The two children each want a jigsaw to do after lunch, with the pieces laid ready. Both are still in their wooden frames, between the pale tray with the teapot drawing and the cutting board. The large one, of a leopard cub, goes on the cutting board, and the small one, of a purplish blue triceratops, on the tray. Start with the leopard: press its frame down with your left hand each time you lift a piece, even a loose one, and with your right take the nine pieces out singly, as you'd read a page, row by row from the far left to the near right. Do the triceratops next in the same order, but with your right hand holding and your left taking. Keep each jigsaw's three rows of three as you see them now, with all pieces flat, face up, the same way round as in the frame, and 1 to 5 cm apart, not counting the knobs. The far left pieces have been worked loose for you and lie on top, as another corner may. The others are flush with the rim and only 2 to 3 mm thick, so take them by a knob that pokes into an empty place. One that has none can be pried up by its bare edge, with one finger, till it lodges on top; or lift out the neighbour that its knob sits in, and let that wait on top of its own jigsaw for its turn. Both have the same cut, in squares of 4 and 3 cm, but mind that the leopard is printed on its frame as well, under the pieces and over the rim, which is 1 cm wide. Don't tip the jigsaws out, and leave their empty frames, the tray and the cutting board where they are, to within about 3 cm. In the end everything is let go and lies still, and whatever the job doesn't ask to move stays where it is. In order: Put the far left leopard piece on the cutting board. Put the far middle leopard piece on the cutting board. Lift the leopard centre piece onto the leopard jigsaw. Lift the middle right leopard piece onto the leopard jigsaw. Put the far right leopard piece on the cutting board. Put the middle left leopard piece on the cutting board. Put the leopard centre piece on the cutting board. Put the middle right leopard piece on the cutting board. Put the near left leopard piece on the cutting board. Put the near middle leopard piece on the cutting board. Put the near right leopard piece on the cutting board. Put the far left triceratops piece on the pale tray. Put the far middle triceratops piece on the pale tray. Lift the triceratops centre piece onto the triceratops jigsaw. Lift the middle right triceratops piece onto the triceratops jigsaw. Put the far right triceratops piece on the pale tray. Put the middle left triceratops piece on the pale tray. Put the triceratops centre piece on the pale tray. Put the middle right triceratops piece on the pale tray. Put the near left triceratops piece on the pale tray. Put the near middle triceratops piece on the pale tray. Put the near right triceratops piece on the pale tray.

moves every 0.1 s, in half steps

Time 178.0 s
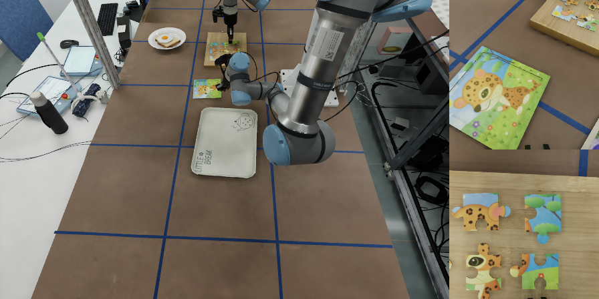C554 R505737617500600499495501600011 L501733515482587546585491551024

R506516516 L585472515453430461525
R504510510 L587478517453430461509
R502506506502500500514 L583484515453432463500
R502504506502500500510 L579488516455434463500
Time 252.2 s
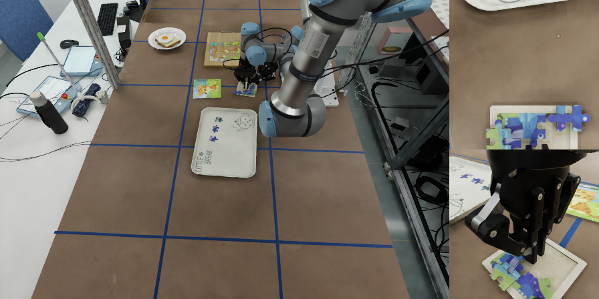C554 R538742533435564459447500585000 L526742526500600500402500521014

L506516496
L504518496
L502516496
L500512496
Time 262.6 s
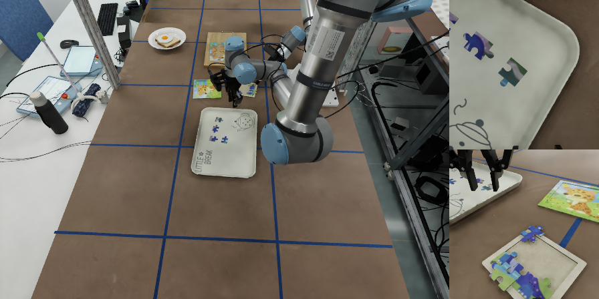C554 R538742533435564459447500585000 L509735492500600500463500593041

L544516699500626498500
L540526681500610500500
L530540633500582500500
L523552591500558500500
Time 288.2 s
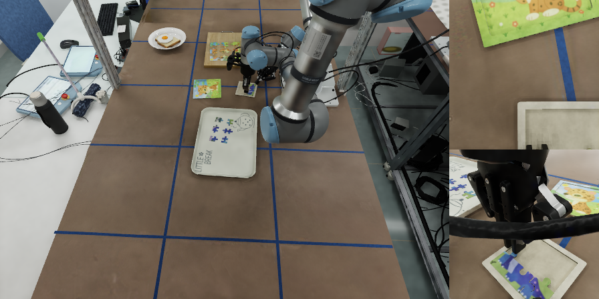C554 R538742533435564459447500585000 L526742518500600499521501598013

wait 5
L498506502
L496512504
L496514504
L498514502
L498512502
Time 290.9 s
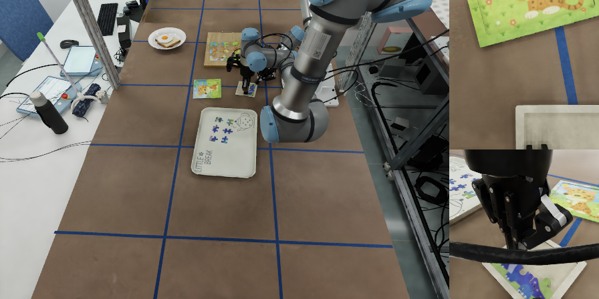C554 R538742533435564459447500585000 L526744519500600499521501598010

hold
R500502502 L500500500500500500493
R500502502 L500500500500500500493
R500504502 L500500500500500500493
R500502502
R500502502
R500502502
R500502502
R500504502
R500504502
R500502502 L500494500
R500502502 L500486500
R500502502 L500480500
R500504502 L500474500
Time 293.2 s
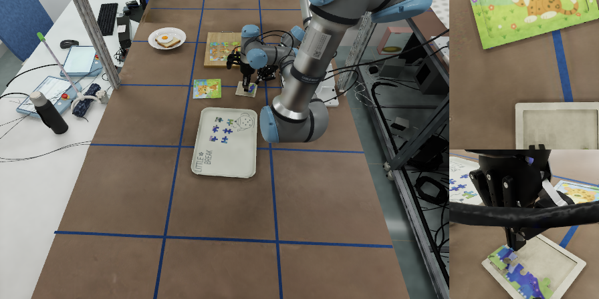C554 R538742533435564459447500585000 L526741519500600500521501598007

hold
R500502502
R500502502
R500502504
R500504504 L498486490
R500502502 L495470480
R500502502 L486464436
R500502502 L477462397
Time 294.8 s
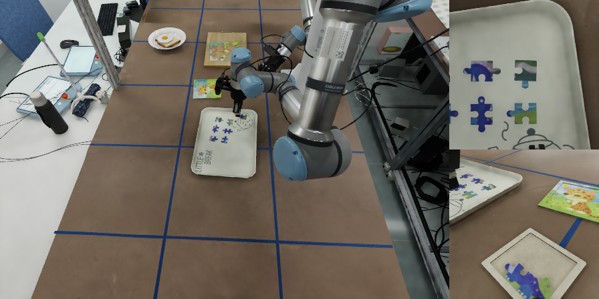C554 R538742533435564459447500585000 L513735467500600499521501598007

R500504502 L455516285
R500504504 L460532311
R500504504 L472544365
R500504504 L481554407
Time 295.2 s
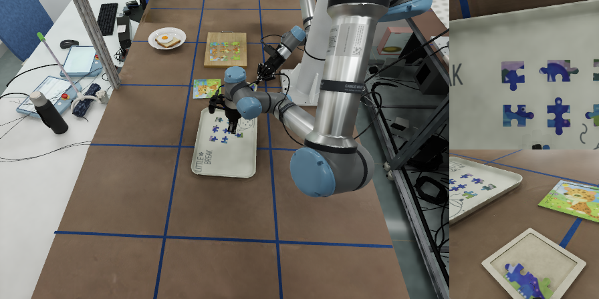C554 R538742533435564459447500585000 L508738444500600500522500598000

R500502502 L490546446
R500502502 L495536470
R500502502 L500500500
R500504502 L500500500
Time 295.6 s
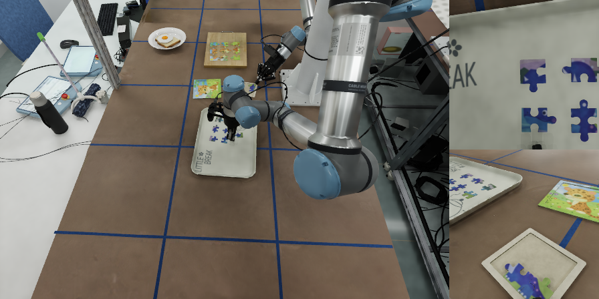C554 R538742533435564459447500585000 L507742440500600500521500598000

R500504504 L500496502
R500504504 L500496502
R500502502
R500502502
R500502502
R500504504
R500504504
R500502502
R500504502 L510490508500496500500
R500502504 L518480513500490500500
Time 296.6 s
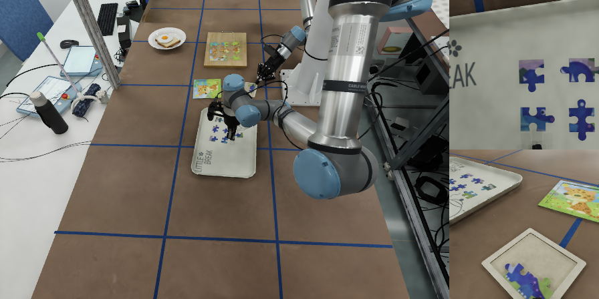C554 R538742533435564459447500585000 L508741440500600500521500598000

R500502502 L545480535500474500540
R500502502 L572484554500460500540
R500504502 L578494560500456500540
R500504504 L580500560500454500540
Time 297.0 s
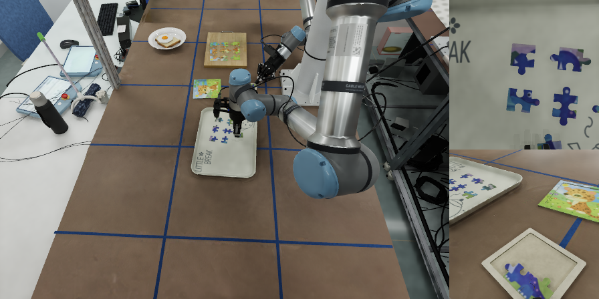C554 R538742533435564459447500585000 L514739445500600500508500600024

R500504504 L559502544500466500523
R500502504 L539504529500478500507
R500502502 L522502515500488500500
R500502502 L512502508500494500500
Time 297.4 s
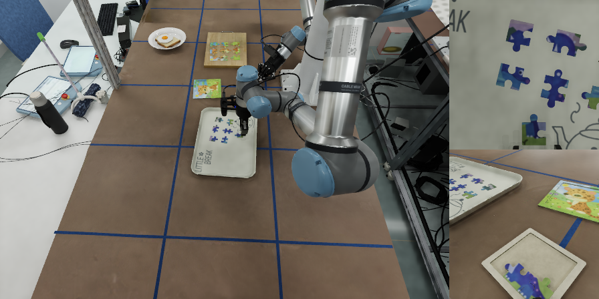C554 R538742533435564459447500585000 L520739449500600500496500600040

L506502504
R500504504 L504500502
R500504502
R500502502
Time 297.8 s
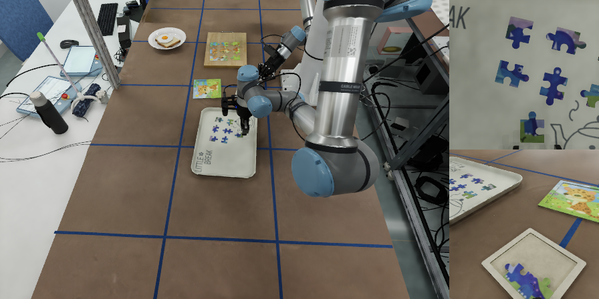C554 R538742533435564459447500585000 L520739450500600500495500600040

R500502504
R500502504
R500504504
R500504502
R500502502
L486504496
R500502502 L472508495500502500500
R500504504 L468520493
R500504504 L468532493502504500500
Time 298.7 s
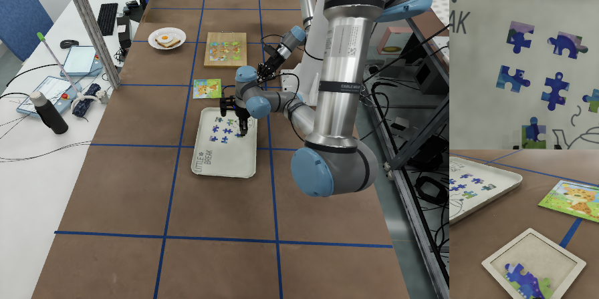C554 R538742533435564459447500585000 L518740449500600500496500600040

R500502502 L476528495
R500502504 L484522497
R500502502 L492512498
R500504502 L496506500
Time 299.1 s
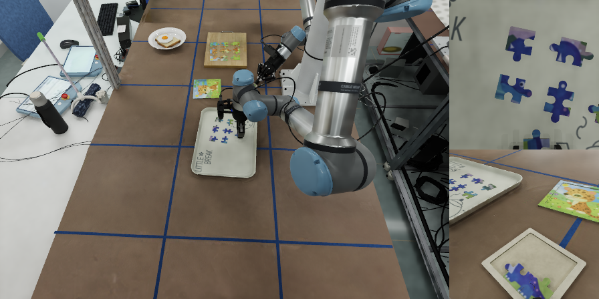C554 R538742533435564459447500585000 L516743449500600500497500600040

R500504502
R500504504
R500504504
R500502504
R500502502
R500502502
R500502502
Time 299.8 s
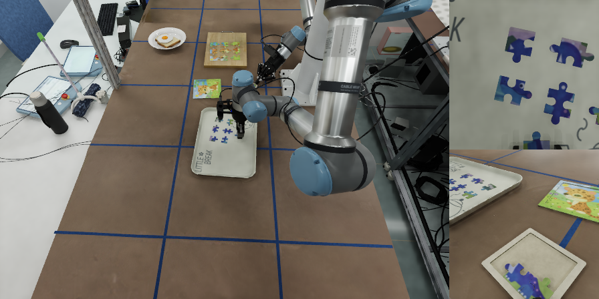C554 R538742533435564459447500585000 L516743449500600500497500600040

R500504504
R500502502
R500502502
R500502504
R500504504
R500504504 L500504500
R500502502 L500508500
R500502502 L500510500
R500502502 L498512500
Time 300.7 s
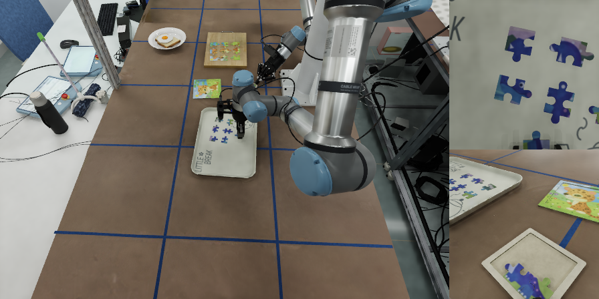C554 R538742533435564459447500585000 L516743449500600500497500600040

R500504504 L498510500
R500504504 L498508500
R500502502 L498506500
R500502502 L500504500
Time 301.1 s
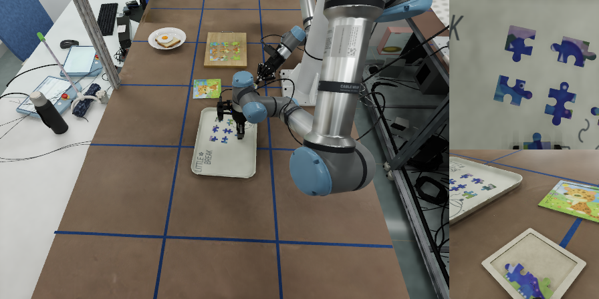C554 R538742533435564459447500585000 L516744449500600500497500600040

R500502502
R500504504
R500504504
R500502502
R500502502
R500502502
R500504504
R500504504
R500502504
R500502502
R500502502
L500502500
R500504504
R500504504
R500502504
R500502502
R500502502
hold
R500504504
R500504504
R500504504
R500502502
R500502502
R500502502
R500504504
R500504504
R500502502 L500504498
R500502502 L500506498
R500504504 L500506498
R500504504 L500506498
R500504504 L500506498
R500502502 L500506498
R500502502 L500506498
R500502502 L500506498
R500504504 L500506498
R500504504 L500506498
R500502502 L500506500
R500504502 L500506500
R500502502 L500506498
R500504504 L500506498
R500502504 L500506498
R500502504 L500506498
R500504504 L500506498
L500506498
L500502500
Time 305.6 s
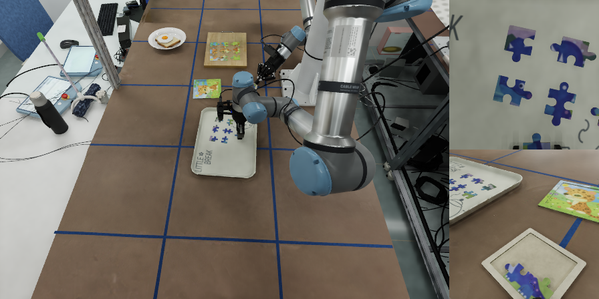C554 R538742533435564459447500585000 L516745449500600501497499600040

L500498500
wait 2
L500498498498500498472
L500498498498500498473
L500498498498500498473
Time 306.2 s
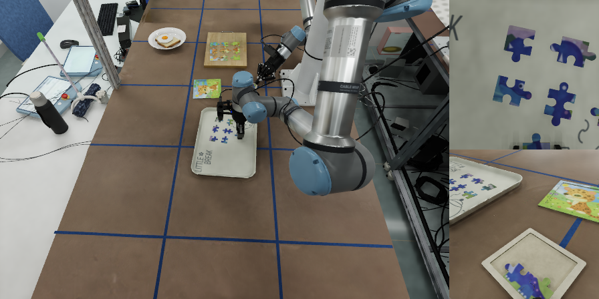C554 R538742533435564459447500585000 L516744449500600500497500600033

hold
L502494496500500500486
L502494496500500500486
L502494496500500500486
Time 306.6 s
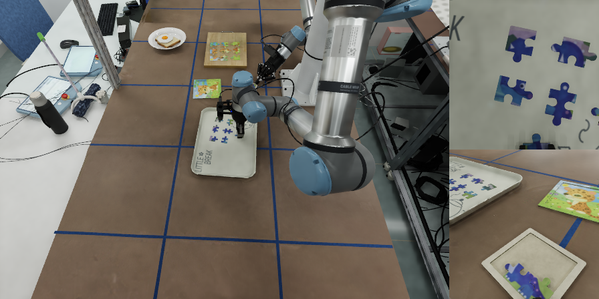C554 R538742533435564459447500585000 L516744449500600500497500600027

L502496498
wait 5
L500492500
L500486500
L498478500
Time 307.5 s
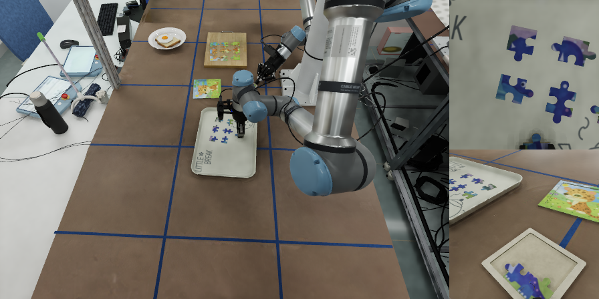C554 R538742533435564459447500585000 L516743448500600500497500600027

L498474500
L498478500
L498486498
L498492498
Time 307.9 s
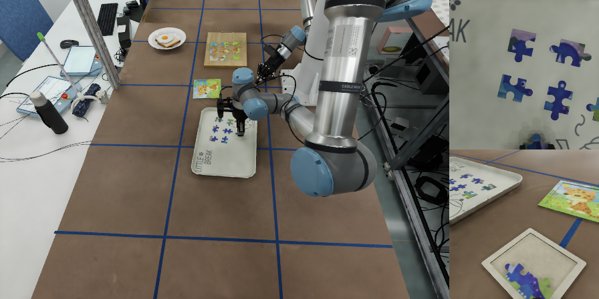C554 R538742533435564459447500585000 L516741448500600500497500600027

L498496498
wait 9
L498500486500508500490
L493500472500518500490
L488504448500532500490
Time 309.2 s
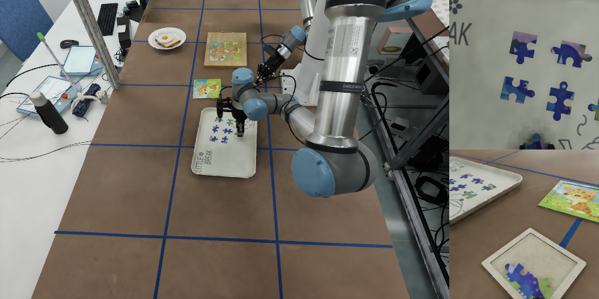C554 R538742533435564459447500585000 L516740447500600500500500600027

L486506430500544500490
L486516434500540500490
L488522446500534500490
L493522464500522500490
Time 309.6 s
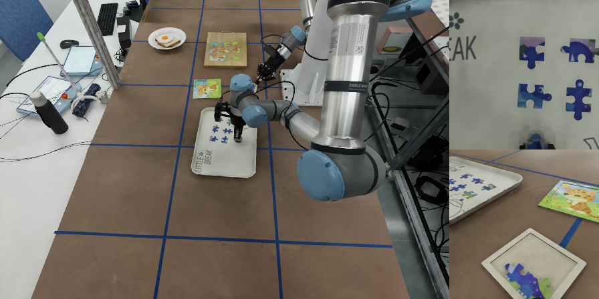C554 R538742533435564459447500585000 L514741440500600500516500599027

L495520480500514500490
L498514488500506500490
L500510494
L500506496500502500514
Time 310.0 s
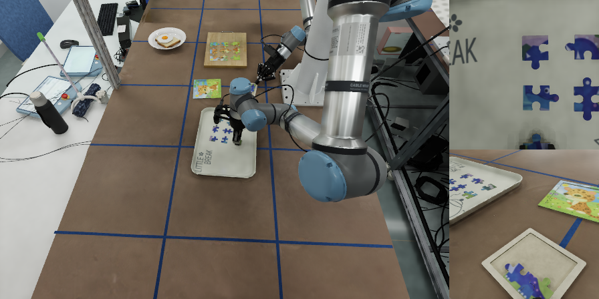C554 R538742533435564459447500585000 L514743438500600500520500598027

L500504498500500500510
L500504498500500500510
L500502498500500500510
hold
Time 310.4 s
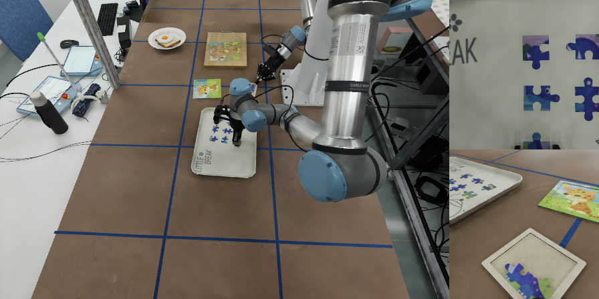C554 R538742533435564459447500585000 L514744438500600500521500598037

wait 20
L502482506500496500500
L502464512500494500500
L512450550500474500500
L519442585500456500500
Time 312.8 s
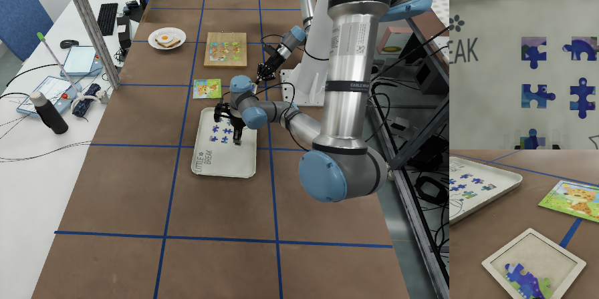C554 R538742533435564459447500585000 L514740440500600500517500599036

L530452637500430500500
L542464679500410500500
L549478709500388500477
L553488726500374500477
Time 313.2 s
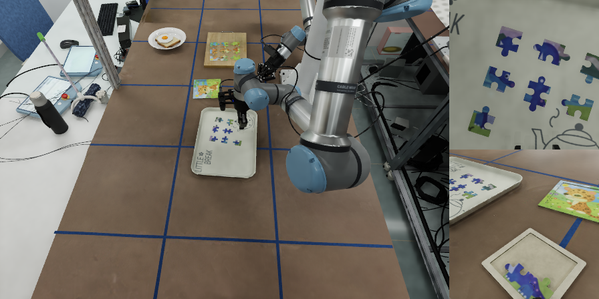C554 R538742533435564459447500585000 L518736459500600500482500598036

L555492734500362500477
L557498738500356500490
L557500738500358500494
L557500738500362500500
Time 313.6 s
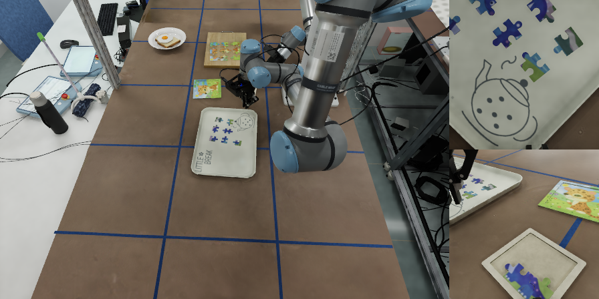C554 R538742533435564459447500585000 L525735488500600500431500572013

L553510722500378500500
L548520707500392500500
L537536657500420500500
L527550611500442498500
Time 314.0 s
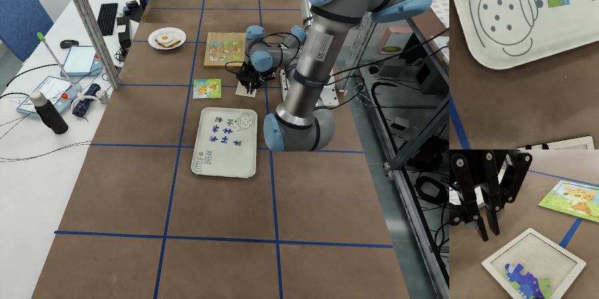C554 R538742533435564459447500585000 L530737512500600500406500534014

L518542567500464498500
L511532538500480500500
L507520520500490500500
L502510510
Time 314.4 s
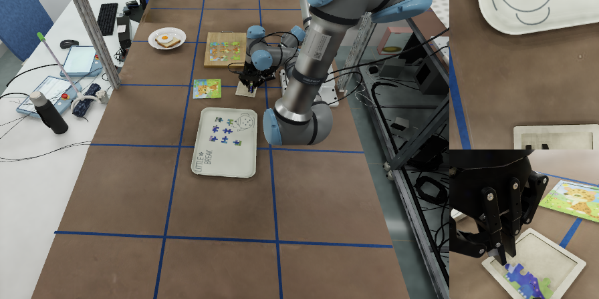C554 R538742533435564459447500585000 L532741518500600500403500523014

L502506504
L500504502
hold
hold
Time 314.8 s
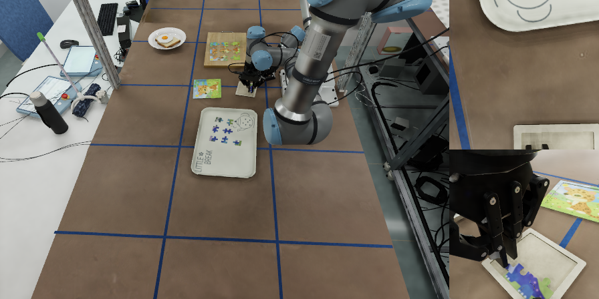C554 R538742533435564459447500585000 L532742518500600500402500522014

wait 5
L502504498
L504510496
L504514496
L504516496
L502514496
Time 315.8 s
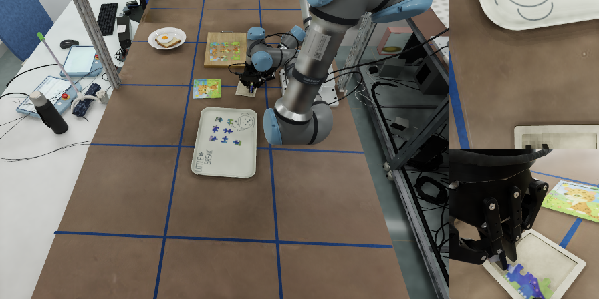C554 R538742533435564459447500585000 L532743518500600500402500522014

L502512498
L500508498
L500506498
L500504498
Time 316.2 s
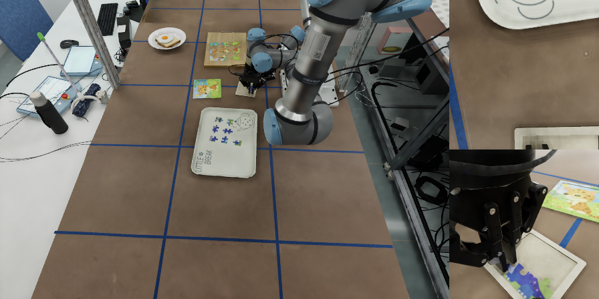C554 R538742533435564459447500585000 L532744518500600500402500522014

hold
hold
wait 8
L500500500500498500485
L500500500500498500485
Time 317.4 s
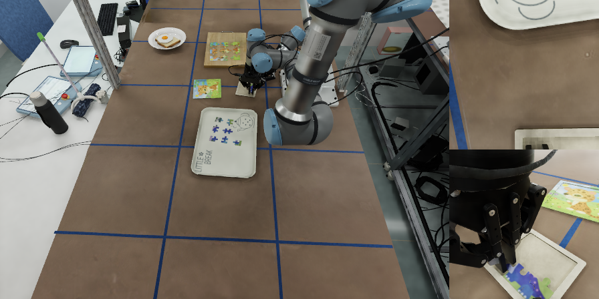C554 R538742533435564459447500585000 L532744518500600500402500522014

L500500500500498500485
hold
L500500500500500500493
L500500500500500500493
L500500500500500500493
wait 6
L500492500
L502486500
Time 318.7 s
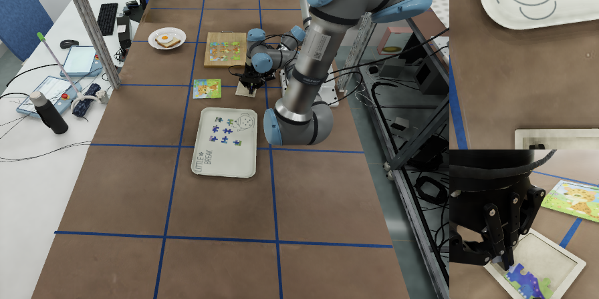C554 R538742533435564459447500585000 L532744518500600500402500521006

L502478500
L502474500
L500478500
L500484500
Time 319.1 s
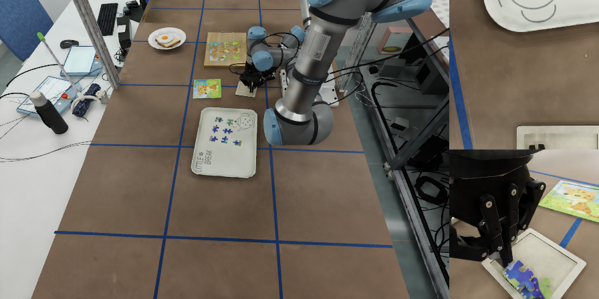C554 R538742533435564459447500585000 L533742518500600500402500521006

L498490500
L498494500
L498496500
hold
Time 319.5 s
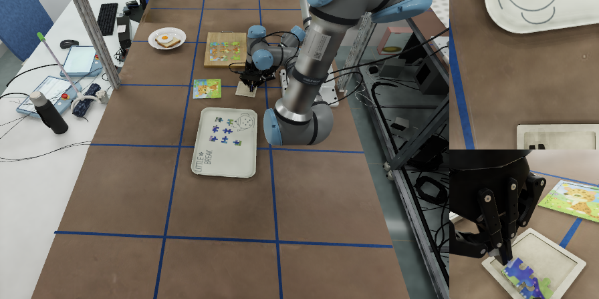C554 R538742533435564459447500585000 L533741518500600500402500521006

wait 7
L498486492
L495472482
L488464444
L479460411
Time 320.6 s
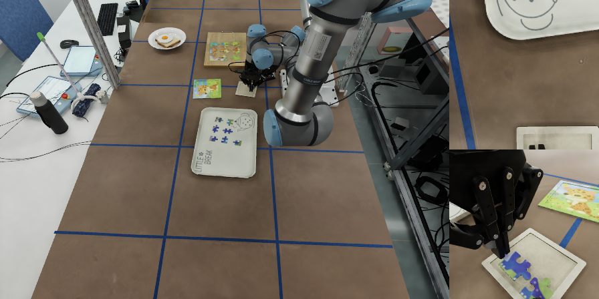C554 R538742533435564459447500585000 L532738516500600500402500521006

L468468365
L461478329
L454486303
L451490287
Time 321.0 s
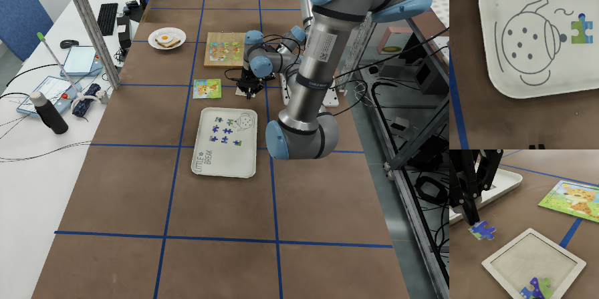C554 R538742533435564459447500585000 L527736497500600500402500521006

L449494279
L449494275
L449498277
L449502279
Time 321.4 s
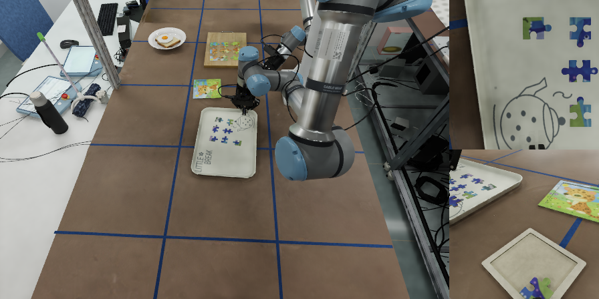C554 R538742533435564459447500585000 L521736470500600500402500521006

L456518307
L463532333
L474542381
L484548420
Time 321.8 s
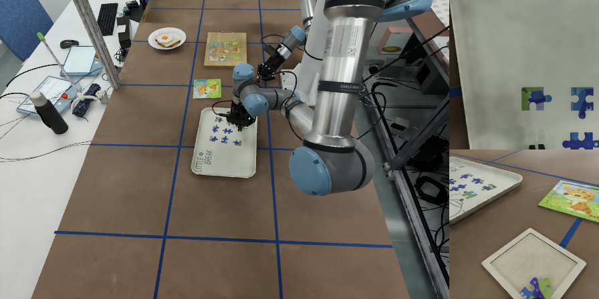C554 R538742533435564459447500585000 L516739450500600500402500521006

L491540454
L495530476
L498520488
L500512492
